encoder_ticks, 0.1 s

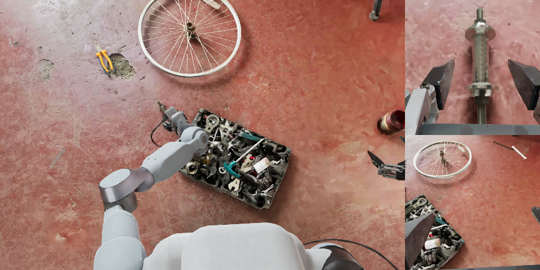R joints -133 52 110 122 52 -34 -51, 299 -464 539, 77 28 -58, 35 -94 1, 101. L joints 27 -77 47 -53 -94 -15 -60, 565 173 43, 56 37 -74, 56 -83 1, 58. Camera 120 47 1452, 24 -1 -97, -5 -100 0
535,2637,3302,3431,2643,1661,1469,101,2359,1174,2583,1449,982,1878,1370,58

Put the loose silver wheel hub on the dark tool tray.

535,2637,3302,3431,2643,1661,1469,101,2355,1157,2580,1500,976,1884,1402,58
